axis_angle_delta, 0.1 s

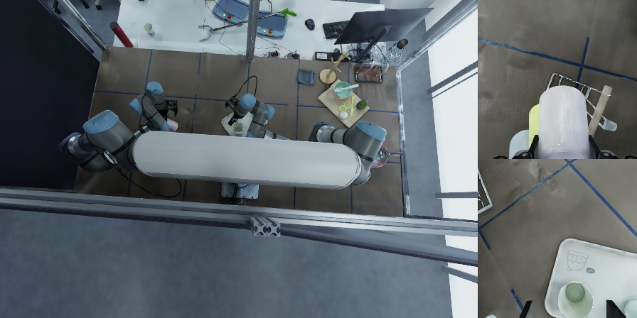R 373 68 215, 2 25 -97, 81 -57 -13, 87. L 316 514 223, -29 7 -95, -94 -22 27, 59. Camera -145 16 1581, 18 1 -98, 6 -100 1

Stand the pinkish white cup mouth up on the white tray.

right position: 0.7 1.6 6.5; rotation: 0.81 -0.15 0.56 12.5; gripper: 8.8
left position: 0.8 0.6 6.3; rotation: -0.85 -0.46 0.25 2.0; gripper: 1.9
